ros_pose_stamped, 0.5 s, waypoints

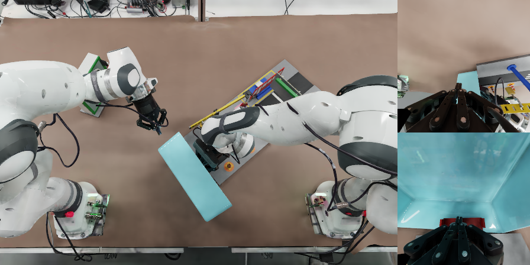R 123 31 31, -41 50 -76, 77 64 0, 0. L 255 191 135, -50 -26 -82, 43 -90 2, 0. Camera -80 21 1045, 34 1 -94, 0 -100 -1
right_pose: {position: {x: 0.1231, y: 0.0307, z: 0.0307}, orientation: {x: -0.399, y: -0.849, z: -0.148, w: 0.312}}
right_gripper: {position: 0.0003}
left_pose: {position: {x: 0.2548, y: 0.1911, z: 0.1354}, orientation: {x: 0.932, y: 0.207, z: -0.287, w: 0.077}}
left_gripper: {position: 0.0000}

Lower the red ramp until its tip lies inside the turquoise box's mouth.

right_pose: {position: {x: 0.1335, y: 0.0432, z: 0.0150}, orientation: {x: -0.400, y: -0.850, z: -0.145, w: 0.311}}
right_gripper: {position: 0.0000}
left_pose: {position: {x: 0.2547, y: 0.1913, z: 0.1352}, orientation: {x: 0.932, y: 0.207, z: -0.286, w: 0.076}}
left_gripper: {position: 0.0002}
